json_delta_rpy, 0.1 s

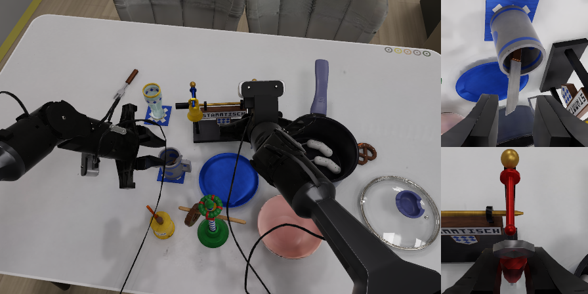R 505 -54 143, 74 14 -66, 19 -98 0, 15. L 406 133 128, 32 -50 -81, 95 18 27, 24. Camera 116 -37 698, 49 7 -87, 14 -99 0

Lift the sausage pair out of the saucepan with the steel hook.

{"right": {"position": {"x": -0.1, "y": 0.1, "z": 0.3}, "grip": 0.00}, "left": {"grip": 0.31}}
